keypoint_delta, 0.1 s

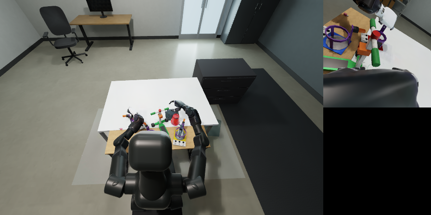R 82 903 733, -87 50 -3, -28 -44 86, 52, tips -55 84 167, -60 153 180, -50 91 113, -69 94 108, -86 95 101. L -317 1017 729, -74 67 -4, -5 0 100, 59, tips -5 105 153, -4 186 158, 16 107 102, 27 112 103, 43 113 105. Camera 1141, 0 78 63, 100 0 0

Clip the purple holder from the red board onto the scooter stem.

R500500500499498504501502496t500500500 L483510497500502495502503504t500500500
